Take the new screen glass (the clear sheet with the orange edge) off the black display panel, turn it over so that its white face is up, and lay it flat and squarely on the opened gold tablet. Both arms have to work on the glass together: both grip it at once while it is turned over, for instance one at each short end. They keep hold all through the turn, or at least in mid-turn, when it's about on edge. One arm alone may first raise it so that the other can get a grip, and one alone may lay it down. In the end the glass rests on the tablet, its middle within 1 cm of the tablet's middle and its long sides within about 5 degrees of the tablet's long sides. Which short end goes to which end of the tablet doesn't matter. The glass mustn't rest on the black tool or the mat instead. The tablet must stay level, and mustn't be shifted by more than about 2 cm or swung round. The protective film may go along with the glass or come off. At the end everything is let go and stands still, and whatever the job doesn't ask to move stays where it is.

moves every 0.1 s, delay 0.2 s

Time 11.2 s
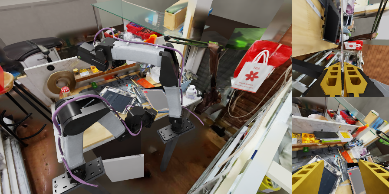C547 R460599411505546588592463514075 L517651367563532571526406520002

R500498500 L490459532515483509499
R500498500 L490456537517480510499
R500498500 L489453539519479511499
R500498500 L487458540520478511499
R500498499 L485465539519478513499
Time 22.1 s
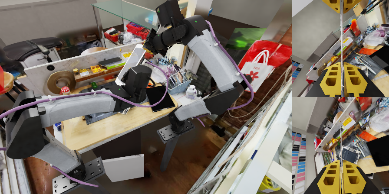C547 R501575398447559561577564505002 L487594382483514598576564504003

R499502499 L498505503
R499502499 L498504502
R499502499 L498504502
R499502498 L497504501
R499502498 L498504501
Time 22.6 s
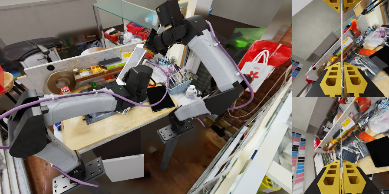C547 R501575399447559562577564506002 L487594382483513598577564505003

R499502498 L498504501
R499502498 L498504501
R499502498 L498504501
R499502498 L498504501
R499502498 L498504500
R499502498 L498504500
R499502498 L498504500
R499502498498500501539 L498504500
R499502498498500501539 L498504500
R501502500499500499525 L501500498
R502503502 L507489492503503496499
R503503503501501497500 L507484493504502494499
R503503503501501497500 L506484494504502494499
R511494494501501497500 L504484495504501494499
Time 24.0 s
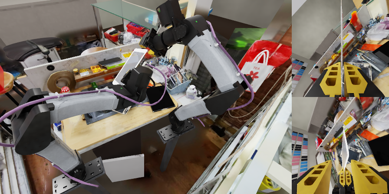C547 R500575397444558559575566505040 L485599384479517596572570503003

R519486485501501497500 L501484497504501494499
R521483482 L499485498504500494499
R514492481499500496500 L494492499504503497499
R506506481497500493500 L490503499503506501499
R498517483495501490500 L481520499502513508499
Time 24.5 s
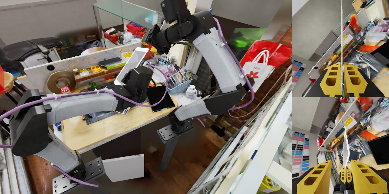C547 R503569393443556560574567507040 L486596383481515597574567504003

R497520488495504490500 L477531500501519514499
R502515498497507492500 L485523503500516512499
R502515502498508493500 L490517503502519512499
R498519502498507492500 L492516502503523512499
R492524499496505490500 L482526500502526515499
